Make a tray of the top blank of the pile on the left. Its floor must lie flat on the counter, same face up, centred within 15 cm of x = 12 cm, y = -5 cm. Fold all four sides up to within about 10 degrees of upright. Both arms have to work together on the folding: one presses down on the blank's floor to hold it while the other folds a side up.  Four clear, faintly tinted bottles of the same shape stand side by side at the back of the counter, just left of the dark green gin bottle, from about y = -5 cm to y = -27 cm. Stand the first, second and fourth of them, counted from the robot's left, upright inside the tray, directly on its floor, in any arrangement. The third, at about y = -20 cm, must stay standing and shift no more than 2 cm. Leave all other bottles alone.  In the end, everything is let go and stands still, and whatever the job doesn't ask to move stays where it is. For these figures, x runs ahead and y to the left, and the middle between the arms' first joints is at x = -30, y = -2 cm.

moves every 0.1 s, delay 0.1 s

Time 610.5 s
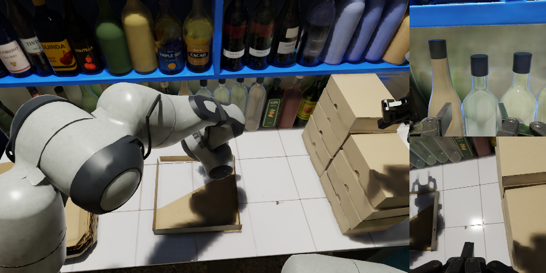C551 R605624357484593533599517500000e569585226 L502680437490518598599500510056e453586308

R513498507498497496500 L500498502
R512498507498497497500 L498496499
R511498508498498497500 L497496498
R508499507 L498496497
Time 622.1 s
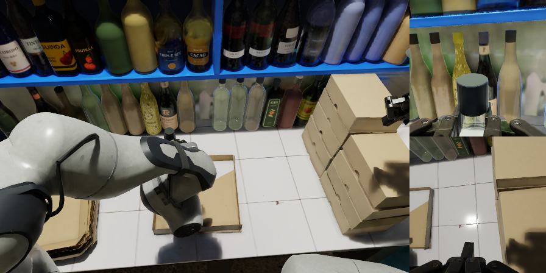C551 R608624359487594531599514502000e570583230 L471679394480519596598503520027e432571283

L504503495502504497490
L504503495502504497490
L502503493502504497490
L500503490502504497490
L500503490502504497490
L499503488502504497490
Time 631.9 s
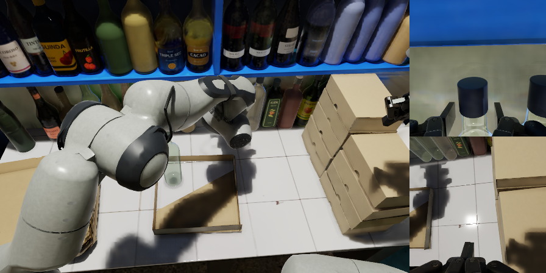C551 R608624358487594531599514502000e570583230 L517679464490517598600501510049e458604326

L500501499500499499460
L500501498500499499460
L499500499500499499460
L499500499500499499469
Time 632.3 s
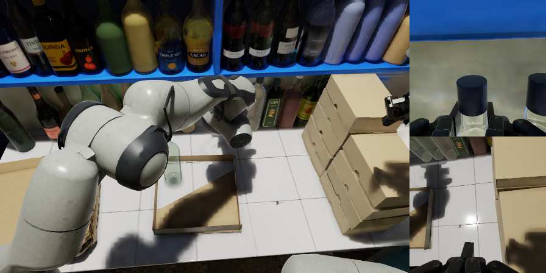C551 R608624358487594531599514502000e570583230 L518679464491518598600501509031e458604326

L499500499500499499471
L499500499500499500471
L499500499500499500471
hold
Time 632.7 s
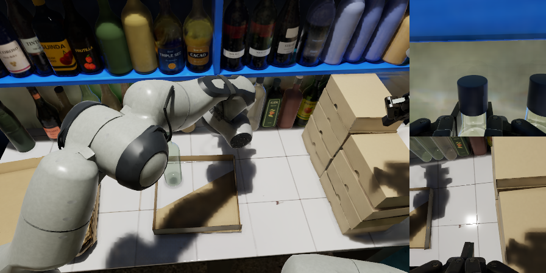C551 R608624358487594531599514502000e570583230 L518679464490518598599500510029e458604326

hold
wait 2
L500494499
L500489499
L500483499
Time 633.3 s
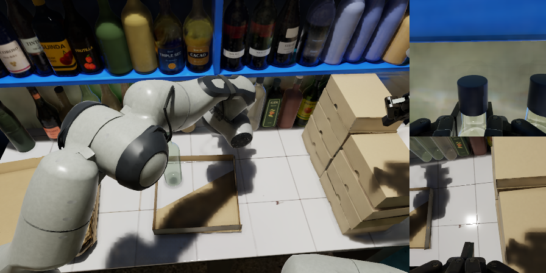C551 R608624358487594531599514502000e570583230 L518679464489518598599500511029e458604326

L500478500
L500478500
L500478500
L500478500
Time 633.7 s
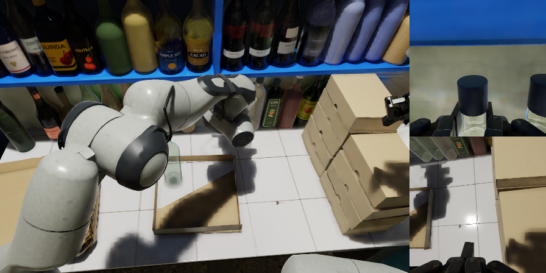C551 R608624358487594531599514502000e570583230 L518679464488519597599500512029e458604326

L500478500
L500478500
L500478500
L499480500
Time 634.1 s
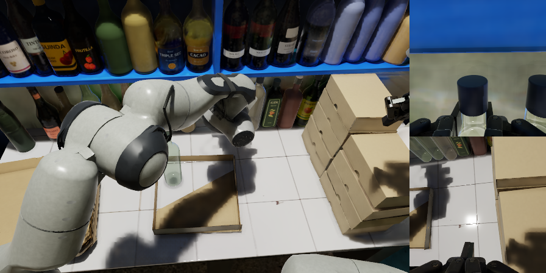C551 R608624358487594531599514502000e570583230 L518677464489519597599501511029e458603326

L498484500
L498491499
L499499498
L499504498
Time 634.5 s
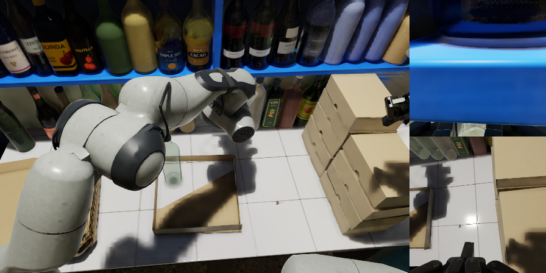C551 R608624358487594531599514502000e570583230 L518672464489518598599500511029e457601325

L499505499
L499504500
hold
L501498502
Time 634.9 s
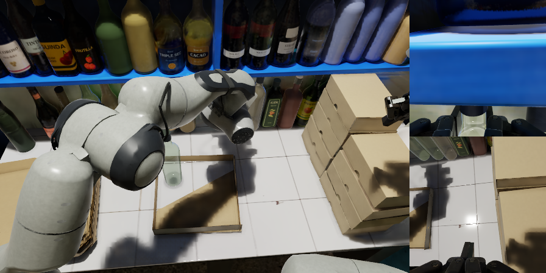C551 R608624358487594531599514502000e570583230 L517674463489519598599501511029e457601324

L501497502
L501497502
L501497494
L500497485
L500497470
L499497456
L499496458
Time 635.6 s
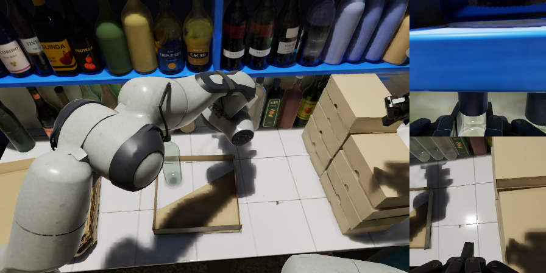C551 R608624358487594531599514502000e570583230 L518675461489519598599501511029e457600323

L498494452
L496493450
L494494454
L491491452
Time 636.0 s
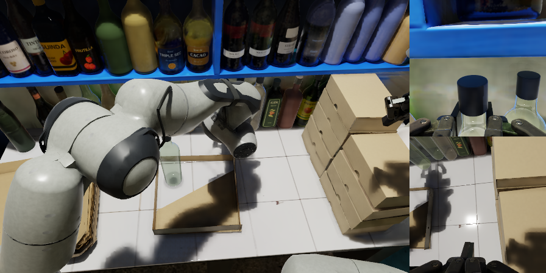C551 R608624358487594531599514502000e570583230 L519674449490519598599501510029e456594317

L489488450
L489488459
L482480463
L476473468
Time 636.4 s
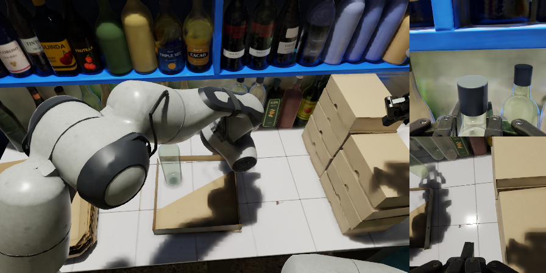C551 R608624358487594531599514502000e570583230 L518673438491519598600501509029e453588311

L470466472
L466461473
L465463468
L465467463
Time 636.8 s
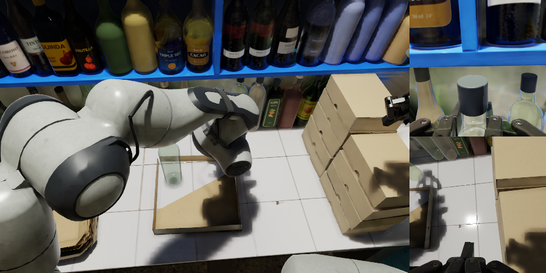C551 R608624358487594531599514502000e570583230 L511664430491517598600501509029e447581302

L469478455
L473487449499499499490
L480493452
L484495450
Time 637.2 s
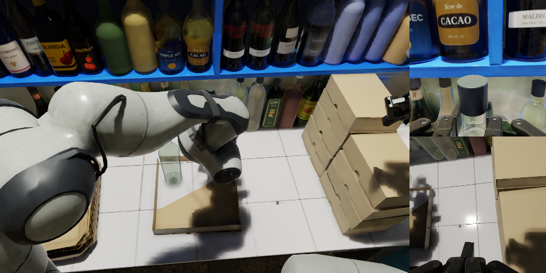C551 R608624358487594531599514502000e570583230 L504660421491517598600501508029e440575294

L485494449
L487491454
L486492453501498499490
L484494451
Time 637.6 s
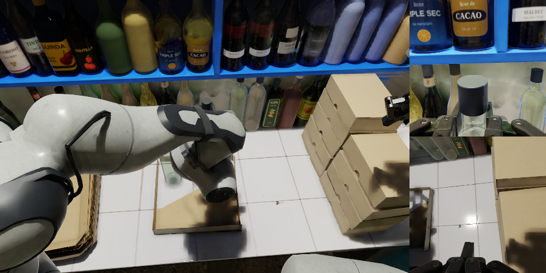C551 R608624358487594531599514502000e570583230 L501661408493519598600501507029e436572287

L486493460
L487502467
L489509474502498499490
L492519483502498499490
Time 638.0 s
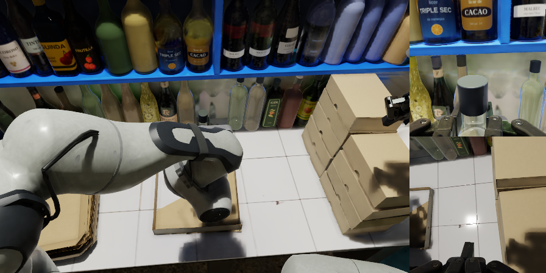C551 R608624358487594531599514502000e570583230 L499664397493519598600501507029e433571281

L495525489502498499490
L499525495
L504524500
L507520503
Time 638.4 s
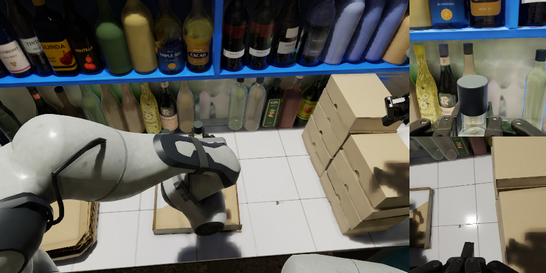C551 R608624358487594531599514502000e570583230 L495673393492520598600500508029e435571282

L509517503
L509514504
L510511504
L511506504
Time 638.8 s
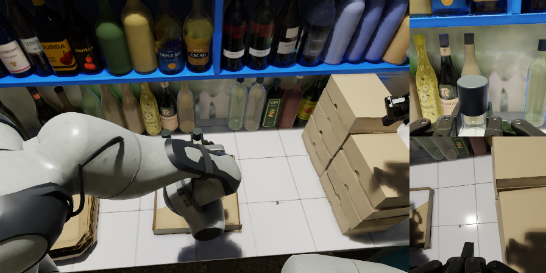C551 R608624358487594531599514502000e570583230 L494679393492519598600501508029e438573286

L508504502
L505504501
L502504500
L500504498
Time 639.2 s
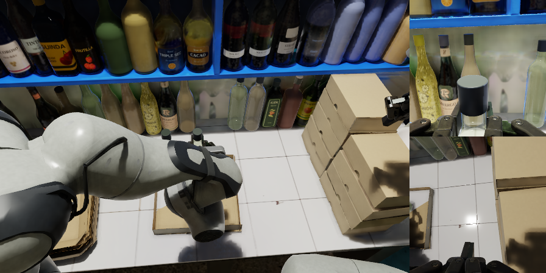C551 R608624358487594531599514502000e570583230 L495679393492518598600501508029e438573286

L497504497
L495504495
L496504495
L497504495
L497504496
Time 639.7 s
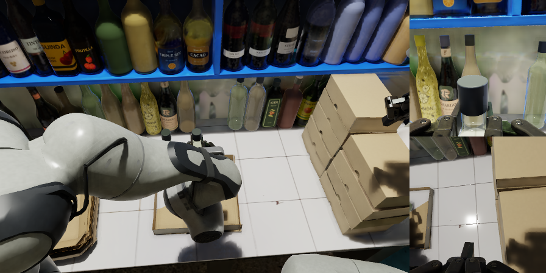C551 R608624358487594531599514502000e570583230 L494679393492518598600500508029e438573286

L497504496
L498504496
L498504497
L498504498
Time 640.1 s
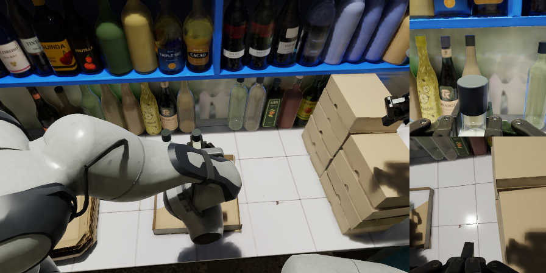C551 R608624358487594531599514502000e570583230 L494679392492517598600500508029e439573286

L498504499
L498504499
L498504499
L498504499
L499504499
L499504499
L499504499
L499504499
L499504499499500500528
L499504499499500500528
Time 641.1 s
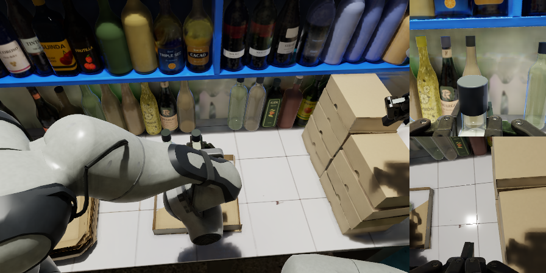C551 R608624358487594531599514502000e570583230 L494679392492516598600500508029e439573286

L499504499499500500528
L500503500499500500519
L502500502499500499507
L504499502
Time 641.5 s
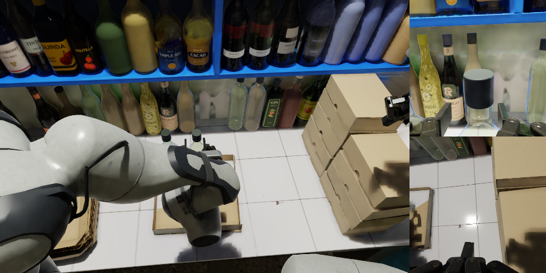C551 R608624358487594531599514502000e570583230 L492680391492517598600501508057e439573286

L504498503
L504498503
L504499503
L503499502
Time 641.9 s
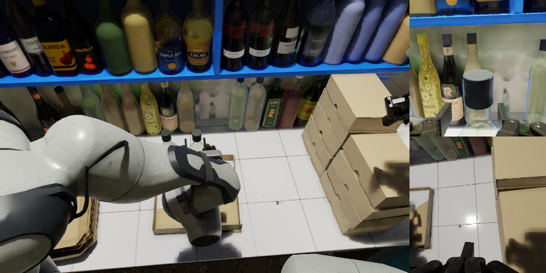C551 R608624358487594531599514502000e570583230 L493680391492517598600500508057e439573286

L501500502
hold
L500500488
L501499475
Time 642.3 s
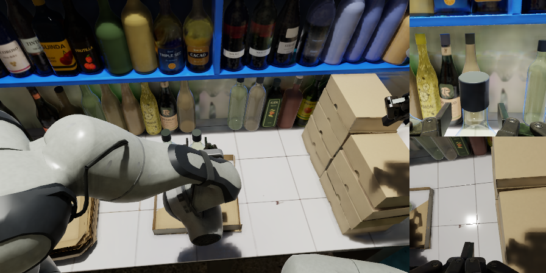C551 R608624358487594531599514502000e570583230 L494680391492518598600500508057e439573286

L506497461
L511495451
L529492460
L544490474503499503500
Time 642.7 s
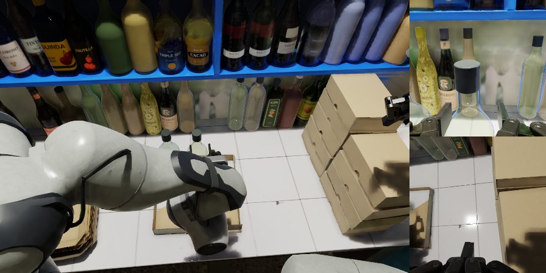C551 R608624358487594531599514502000e570583230 L499680382493520598600497508057e440573284

L556491495503499504500
L566497511502498504500
L566506530500496504500
L563515542499495504500
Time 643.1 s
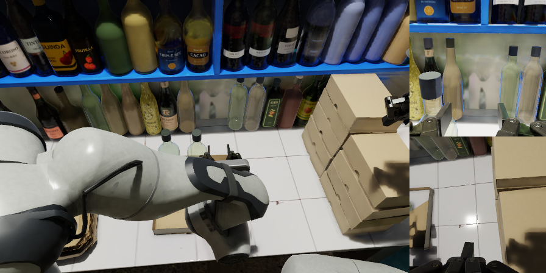C551 R608624358487594531599514502000e570583230 L514674381496517598600496505057e443574285

L558520552499495505500
L554521558499495505500
L552519562500496505500
L553517563500497504500
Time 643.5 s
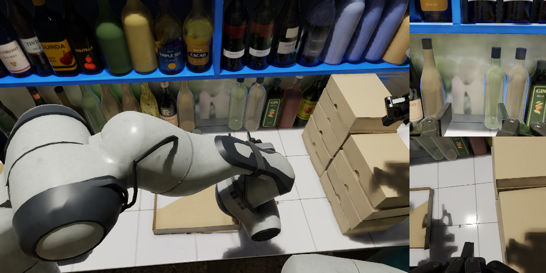C551 R608624358487594531599514502000e570583230 L531675397492518598600497509057e455582297

L555516563500499504500
L557516563500499504500
L556516564500500504500
L554517566500500504500
